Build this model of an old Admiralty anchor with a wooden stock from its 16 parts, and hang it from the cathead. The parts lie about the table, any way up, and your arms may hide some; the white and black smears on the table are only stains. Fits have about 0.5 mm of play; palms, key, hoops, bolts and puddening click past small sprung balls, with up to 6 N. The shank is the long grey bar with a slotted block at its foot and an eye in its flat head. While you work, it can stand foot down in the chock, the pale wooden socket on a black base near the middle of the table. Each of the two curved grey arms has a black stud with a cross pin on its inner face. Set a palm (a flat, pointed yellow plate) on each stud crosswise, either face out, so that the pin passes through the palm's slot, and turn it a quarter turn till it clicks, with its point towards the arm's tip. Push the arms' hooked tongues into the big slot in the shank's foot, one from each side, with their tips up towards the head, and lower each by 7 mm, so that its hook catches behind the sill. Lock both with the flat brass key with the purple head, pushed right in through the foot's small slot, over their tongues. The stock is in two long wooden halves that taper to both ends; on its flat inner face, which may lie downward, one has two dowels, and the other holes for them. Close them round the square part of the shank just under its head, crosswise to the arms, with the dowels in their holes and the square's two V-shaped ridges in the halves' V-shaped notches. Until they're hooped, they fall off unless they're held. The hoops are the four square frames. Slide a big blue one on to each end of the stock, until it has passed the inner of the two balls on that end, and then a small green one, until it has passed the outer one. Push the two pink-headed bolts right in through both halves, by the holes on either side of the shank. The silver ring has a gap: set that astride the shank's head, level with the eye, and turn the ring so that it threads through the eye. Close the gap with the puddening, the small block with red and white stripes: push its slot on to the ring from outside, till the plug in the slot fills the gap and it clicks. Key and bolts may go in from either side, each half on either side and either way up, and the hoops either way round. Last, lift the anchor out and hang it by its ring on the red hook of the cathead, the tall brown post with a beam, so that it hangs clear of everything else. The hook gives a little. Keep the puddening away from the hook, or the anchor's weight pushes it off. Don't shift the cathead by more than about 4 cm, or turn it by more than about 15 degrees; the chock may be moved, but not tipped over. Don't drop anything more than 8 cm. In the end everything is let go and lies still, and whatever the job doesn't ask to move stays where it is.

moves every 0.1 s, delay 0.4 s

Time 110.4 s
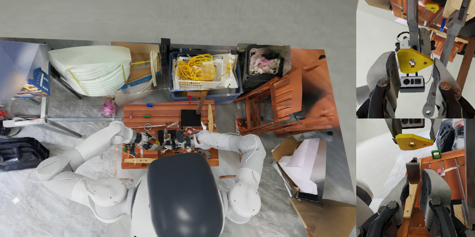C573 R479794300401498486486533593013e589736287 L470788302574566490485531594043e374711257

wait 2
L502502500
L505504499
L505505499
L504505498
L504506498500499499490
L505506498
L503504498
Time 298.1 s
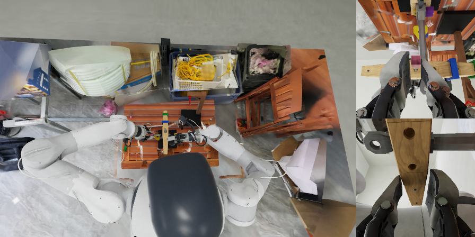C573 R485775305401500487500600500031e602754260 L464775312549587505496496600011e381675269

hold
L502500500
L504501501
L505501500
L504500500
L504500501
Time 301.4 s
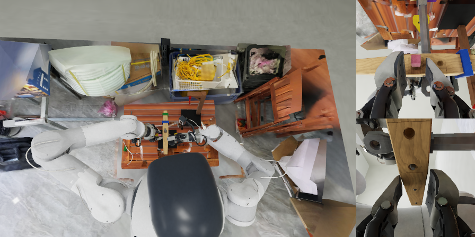C573 R485775305401500487500600500031e602754260 L475775312549587506496496600025e386677277

L490507502e493510494
L495503502
L495503502
L494504503
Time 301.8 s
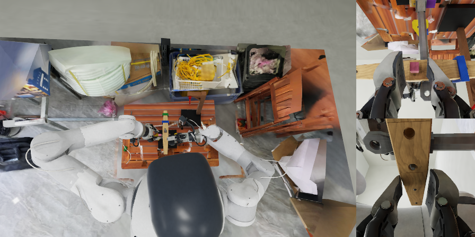C573 R485775305401500487500600500031e602754260 L473776312549587506496496600027e385678276

L493505503
L492505502
L494504501
L496502501
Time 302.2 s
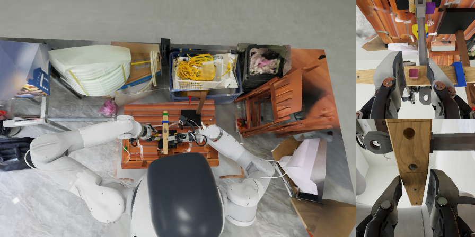C573 R485775305401500487500600500031e602754260 L470778313549587505496496600027e383680274

L498501501
L498501501
L498501501
hold
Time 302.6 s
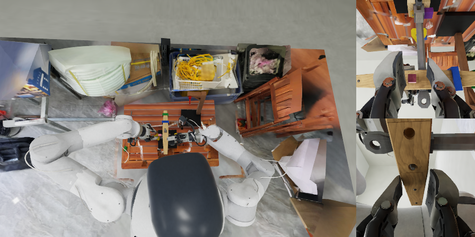C573 R485775305401500487500600500031e602754260 L468780313549587505496496600027e382681274

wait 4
L502500500500500500479
L504500500500500500479
L505500500500500500488
L505499500
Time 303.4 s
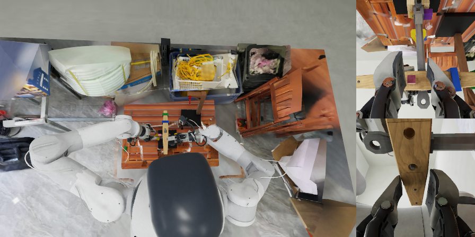C573 R485775305401500487500600500031e602754260 L468780314549587506496496600027e382681274

L505499500
L506499500
L506499500
L505500500
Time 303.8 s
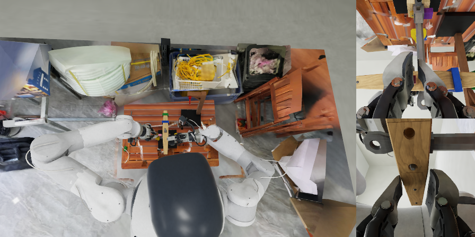C573 R485775305401500487500600500031e602754260 L469780314549587506496496600004e383681274

L505500500
L505499500
L505498499e499504500
L505498499e498504499
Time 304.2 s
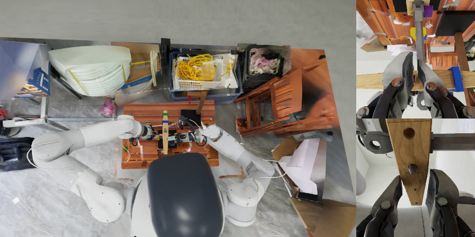C573 R485775305401500487500600500031e602754260 L470780314549587506496496600004e384681275

L505497499
L504497499
L504497499
L504497499
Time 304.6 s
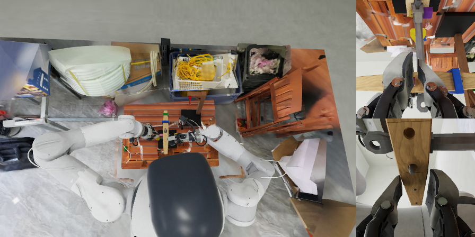C573 R485775305401500487500600500031e602754260 L470781314548587506495496600004e384681276

L504498499
L504498499
L494491498500500499527
L484485497500499499527
L489486497501491500517
L499491495500483500500
L503496493499482500500
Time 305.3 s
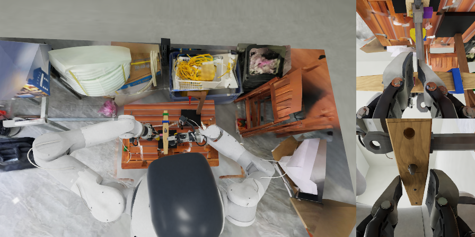C573 R485775305401500487500600500031e602754260 L470780314549587506495496600008e383682275

L499500496499482500500
L494506500499482500500e493513490
L490511503499482500500e493516492
L487514507499481500500
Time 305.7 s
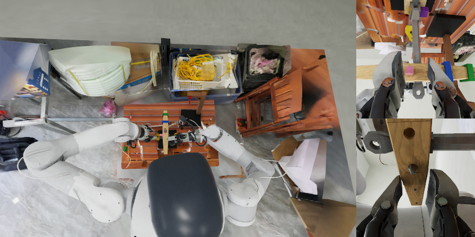C573 R485775305401500487500600500031e602754260 L466776313547587514478496598029e378682268

L485516509499481500500
L482520512499482500500
L478523515498482500500
L485515509499489500500e498515497
